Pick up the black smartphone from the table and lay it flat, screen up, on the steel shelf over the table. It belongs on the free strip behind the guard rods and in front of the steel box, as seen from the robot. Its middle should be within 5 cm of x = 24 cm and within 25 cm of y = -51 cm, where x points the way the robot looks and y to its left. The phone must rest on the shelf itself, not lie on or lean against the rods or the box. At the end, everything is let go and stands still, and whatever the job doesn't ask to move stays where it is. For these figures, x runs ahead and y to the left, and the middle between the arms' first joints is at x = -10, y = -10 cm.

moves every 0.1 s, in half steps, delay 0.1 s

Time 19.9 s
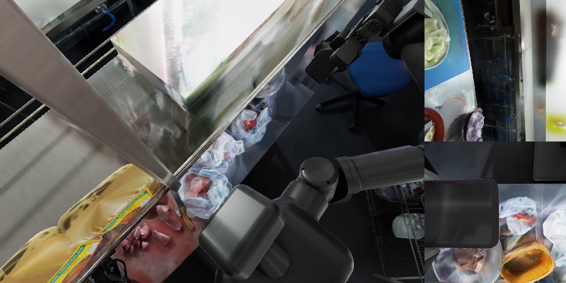C571 R595658374483598514425478563075e637621293 L387724245446528579583501556107e492718161

R496470495e490464483
R499472494502500501490
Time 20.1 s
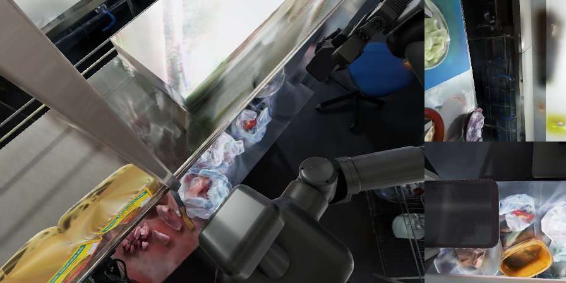C571 R594654373482597515426477563075e636619292 L387724245446528579583501556107e492718161

R496472495
R496470495503502502490
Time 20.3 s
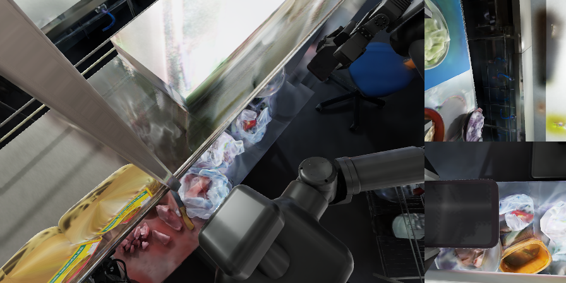C571 R594652372481597515426476563075e636617291 L387724245446528579583501556107e492718161

R495468496e491470486
R496470495503500502490e488464486
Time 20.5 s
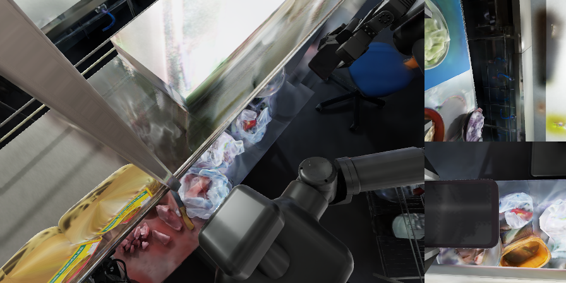C571 R593649372480597516427474563075e635615290 L387724245446528579583501556107e492718161

R498472496
R495472496
